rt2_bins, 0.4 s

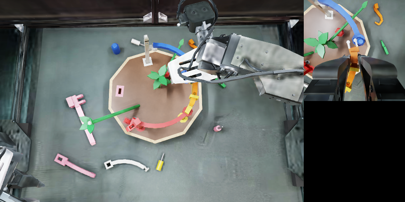R 191 -89 191, 26 10 -96, 28 -96 -3, 10. L -76 248 212, -20 -46 -87, 93 -37 -1, 24. Camera 2 5 718, 22 1 -98, -1 -100 -1

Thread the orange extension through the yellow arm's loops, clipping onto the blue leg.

0 125 123 128 129 128 111 255 128 128 128 128 128 128 157
